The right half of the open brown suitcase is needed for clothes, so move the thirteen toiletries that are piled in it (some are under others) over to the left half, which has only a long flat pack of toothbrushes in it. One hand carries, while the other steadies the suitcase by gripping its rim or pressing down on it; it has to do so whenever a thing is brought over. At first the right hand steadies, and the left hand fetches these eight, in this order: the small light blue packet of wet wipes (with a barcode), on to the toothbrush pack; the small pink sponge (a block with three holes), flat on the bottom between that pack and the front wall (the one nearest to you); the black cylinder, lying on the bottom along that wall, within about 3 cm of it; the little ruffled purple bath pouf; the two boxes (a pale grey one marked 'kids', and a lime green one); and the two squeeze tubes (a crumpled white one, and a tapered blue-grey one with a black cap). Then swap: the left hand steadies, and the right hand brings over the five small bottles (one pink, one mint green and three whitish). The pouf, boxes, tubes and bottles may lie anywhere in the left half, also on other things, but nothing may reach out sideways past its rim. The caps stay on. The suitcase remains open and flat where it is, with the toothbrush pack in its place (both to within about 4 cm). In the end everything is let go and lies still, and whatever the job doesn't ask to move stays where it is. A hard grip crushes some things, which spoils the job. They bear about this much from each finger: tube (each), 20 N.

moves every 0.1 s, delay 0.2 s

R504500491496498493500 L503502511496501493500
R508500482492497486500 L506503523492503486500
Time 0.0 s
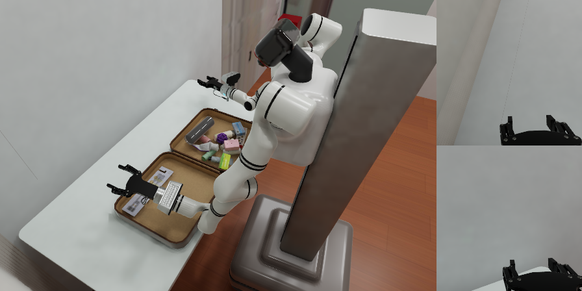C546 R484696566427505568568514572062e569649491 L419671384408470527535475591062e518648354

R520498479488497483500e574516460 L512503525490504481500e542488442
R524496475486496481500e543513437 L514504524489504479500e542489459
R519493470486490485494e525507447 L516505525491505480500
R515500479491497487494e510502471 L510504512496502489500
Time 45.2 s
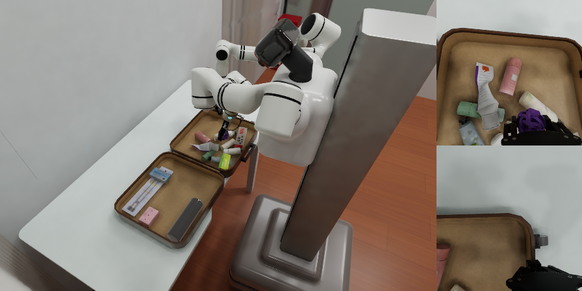C546 R507715516500600501548500588006e560634511 L509706470484595528546482587048e493608408

hold
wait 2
L488496493499502501490
L477492487497504502490
L468493484497502502490
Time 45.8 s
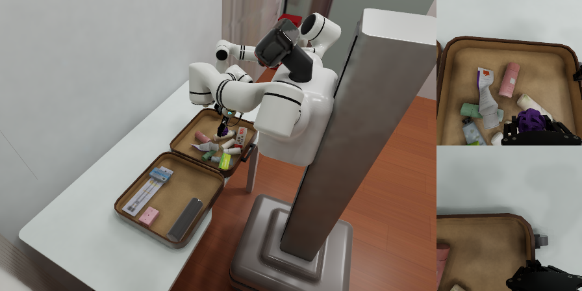C546 R507715516500600501548500588006e560634511 L507702470483595528547483587048e491605407

L467496483499501501490
L467499482499501501490
L467499482499501501490
L469499483499501501490
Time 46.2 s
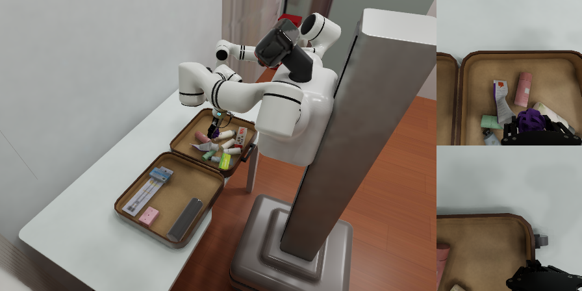C546 R507715516500600501548500588006e560634511 L496700464483595525551487585048e485602401

L469500482498501501490
L469500482498502501490
L467500483498501501490e490501477
L466500482498501501490e491502477
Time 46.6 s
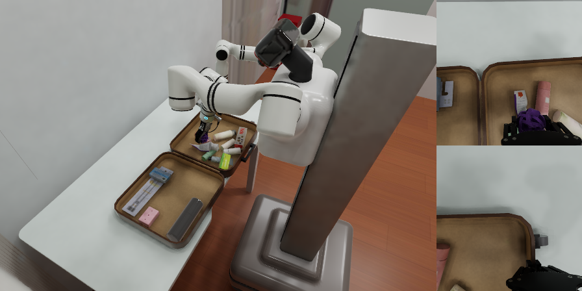C546 R507715516500600501548500588006e560634511 L484700457482596524555490583048e479600393

L468501481498501501490
L468500481499500501490
L467500482499500501490
L467502481498501501490
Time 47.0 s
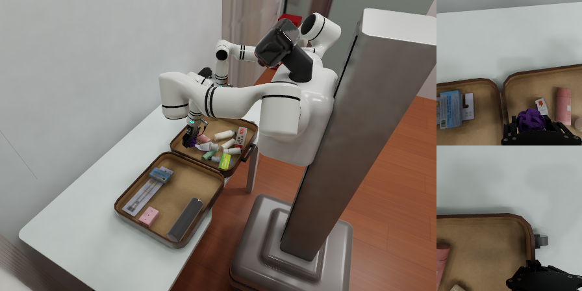C546 R507715516500600501548500588006e560634511 L472700450482596522558493581048e476599385

L468504482498501501490
L470508482498501502490
L470511482498502502490
L477519486498502501490e502516492
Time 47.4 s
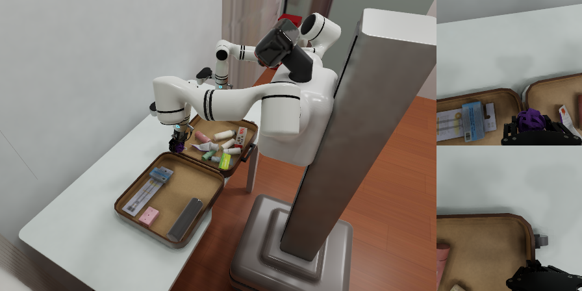C546 R507715516500600501548500588006e560634511 L460701443480596520561496579048e474599379

L481526489498501501490e504522497
L493531493
L499529497
L502517500
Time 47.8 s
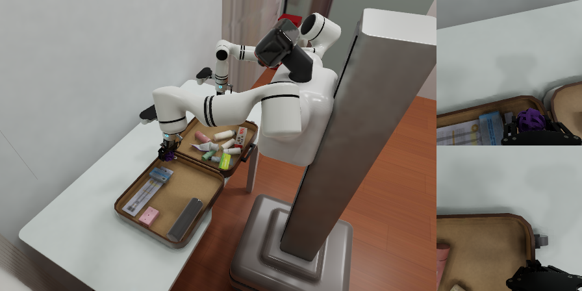C546 R507715516500600501548500588006e560634511 L450709438479596518564500577048e475604376

L502510500
L500508501
L500506500500500500514
L500503500500500500508
